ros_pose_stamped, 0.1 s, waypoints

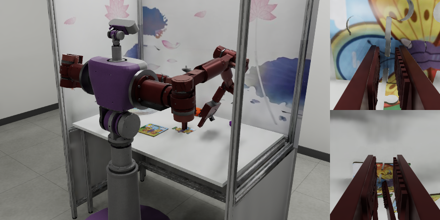R 566 -81 56, -21 40 -89, -97 -19 14, 12. L 549 25 14, 1 0 -100, -100 -6 -1, 11. Camera -1027 -1152 845, 72 61 -34, 65 -76 0
right_pose: {position: {x: 0.5658, y: -0.0813, z: 0.0558}, orientation: {x: -0.743, y: 0.628, z: 0.214, w: 0.089}}
right_gripper: {position: 0.0122}
left_pose: {position: {x: 0.5486, y: 0.0248, z: 0.0143}, orientation: {x: -0.729, y: 0.685, z: -0.001, w: 0.003}}
left_gripper: {position: 0.0114}

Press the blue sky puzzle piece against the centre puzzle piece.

right_pose: {position: {x: 0.5691, y: -0.0828, z: 0.0563}, orientation: {x: -0.742, y: 0.630, z: 0.213, w: 0.091}}
right_gripper: {position: 0.0112}
left_pose: {position: {x: 0.5538, y: 0.0187, z: 0.0203}, orientation: {x: -0.724, y: 0.690, z: 0.000, w: 0.003}}
left_gripper: {position: 0.0362}
